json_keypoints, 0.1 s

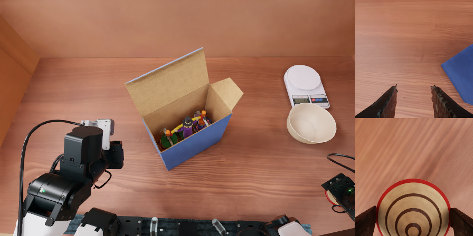R 121 -480 69, 20 -30 -93, -84 -55 0, 73. L 226 225 208, 64 1 -77, 2 -100 0, 35. Camera 49 6 752, 44 5 -90, 3 -100 -4
{"right": {"points": [97.7, -443.2, 181.4, 160.2, -454.2, 69.5, 82.2, -504.9, 69.5]}, "left": {"points": [149.5, 223.3, 300.6, 226.6, 197.2, 208.2, 225.7, 252.4, 208.4]}}

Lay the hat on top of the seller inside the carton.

{"right": {"points": [99.7, -445.6, 186.0, 157.7, -461.1, 74.2, 88.3, -505.4, 74.7]}, "left": {"points": [149.5, 223.4, 300.6, 226.5, 196.8, 208.2, 225.7, 253.0, 208.4]}}
